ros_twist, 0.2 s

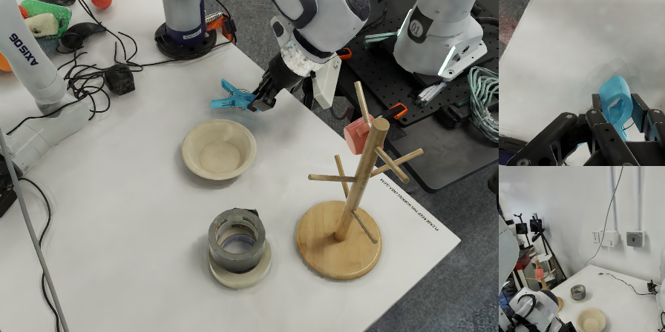R 415 -72 42, 38 -34 -86, 67 74 0, 34. Camera 761 551 823, -26 -50 -83, -88 47 0

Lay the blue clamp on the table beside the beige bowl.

twist: {linear: {x: 0.000, y: -0.003, z: -0.029}, angular: {x: -0.01, y: 0.00, z: 0.01}}
gripper: {position: 0.000}
